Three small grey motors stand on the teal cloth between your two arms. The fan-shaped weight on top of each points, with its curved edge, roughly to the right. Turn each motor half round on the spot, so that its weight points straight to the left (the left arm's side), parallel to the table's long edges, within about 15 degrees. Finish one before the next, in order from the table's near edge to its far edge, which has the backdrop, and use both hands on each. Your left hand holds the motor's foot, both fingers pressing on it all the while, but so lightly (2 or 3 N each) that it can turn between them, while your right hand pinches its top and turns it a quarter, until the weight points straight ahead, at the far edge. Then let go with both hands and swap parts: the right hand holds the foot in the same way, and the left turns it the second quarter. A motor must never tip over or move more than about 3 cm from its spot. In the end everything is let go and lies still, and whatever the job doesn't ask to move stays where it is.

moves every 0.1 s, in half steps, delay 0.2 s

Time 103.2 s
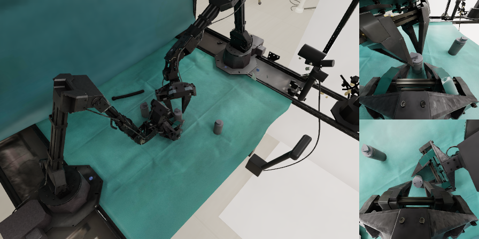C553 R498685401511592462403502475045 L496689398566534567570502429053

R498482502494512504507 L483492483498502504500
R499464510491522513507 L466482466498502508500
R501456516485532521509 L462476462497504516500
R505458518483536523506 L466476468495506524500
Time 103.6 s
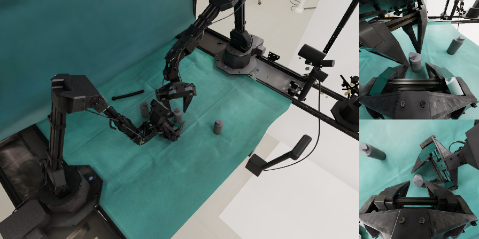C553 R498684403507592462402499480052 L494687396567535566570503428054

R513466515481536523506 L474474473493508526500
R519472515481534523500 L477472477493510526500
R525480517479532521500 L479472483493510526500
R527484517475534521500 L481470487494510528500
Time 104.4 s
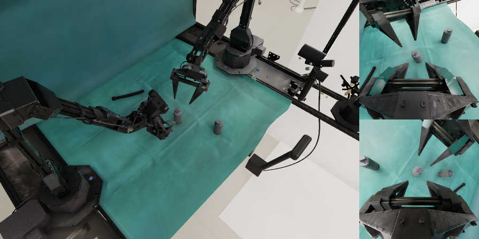C553 R504678411464577447407474525060 L488673389560557556556520420054

R525526511465528510500 L507472524484518531500
R520528507464524508500 L509478526482520531500
R516534499468518506500 L511488525482522531500
R514540497470516504500 L511498525480522531500
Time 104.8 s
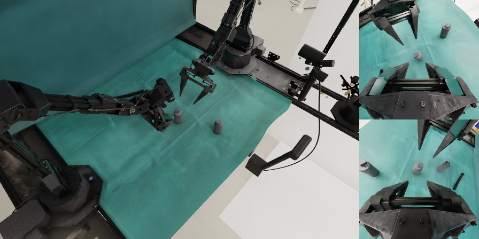C553 R508681413449562440415476547060 L489668392553572544542523412054

R508540496470516500500 L513508523476524531500
R504538494470514500500 L511512521476524529500
R502528496480508499500 L507512516483514519500
R502524494482506497500 L509512514483514515500
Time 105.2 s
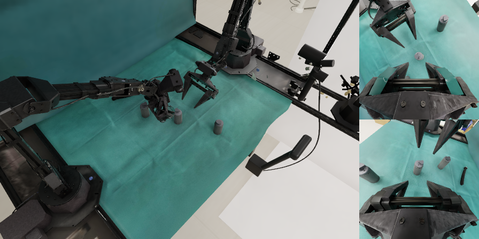C553 R509687412442549435421485560060 L491667396544586527524518405054

R502522492480508497500 L511514513483518515500
R500522494480508497500 L511514513483516515500
R500520494482506497500 L509514512485512513500
R502518494484504497500 L509516510485512511500
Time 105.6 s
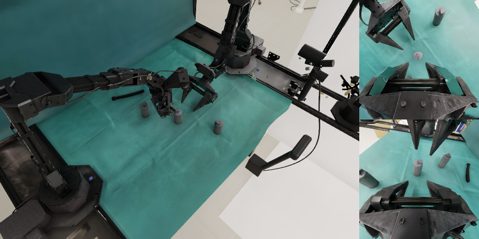C553 R508690410439541432424493564060 L493669398537592515513511401054

R500516492484504497500 L509518510484514509500
R498516492486504497500 L511516509484512509500
R498512496490502499500 L506512508490508507500
R498506496 L506506506494504502500
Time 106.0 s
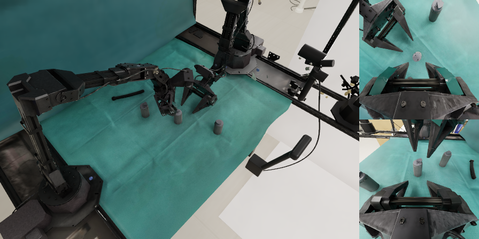C553 R508692409438536430425501566060 L494672398532595504504503400054

R498504496 L504504506
R498504500 L504504506
L502502508
R498504500 L500502506
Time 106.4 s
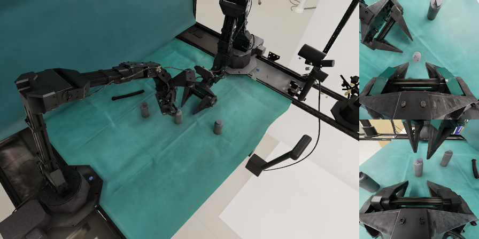C553 R508692409439534429425502566060 L495672399531595502502502400054

R498506500 L502504506
R498504502 L502502508
L500504506
R496504502 L502500506
L504502506
R496504500 L504502506
R498504500 L504502506
L502504506
R483506487 L512508505
R467510476500504498500 L522514501500500498500
